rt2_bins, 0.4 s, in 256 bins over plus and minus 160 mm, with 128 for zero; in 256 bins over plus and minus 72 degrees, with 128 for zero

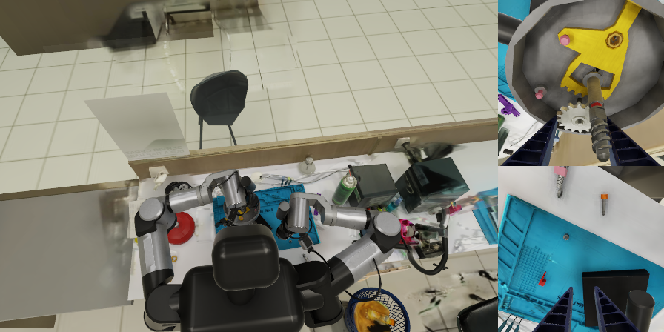R 249 -199 171, 0 0 -100, -50 87 0, 25. L 397 -59 220, 20 -16 -97, 59 81 -1, 52. Camera -83 -35 1323, 50 -3 -86, -11 -99 -2

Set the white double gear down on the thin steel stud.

0 128 128 128 128 128 128 190 128 128 126 128 128 128 229
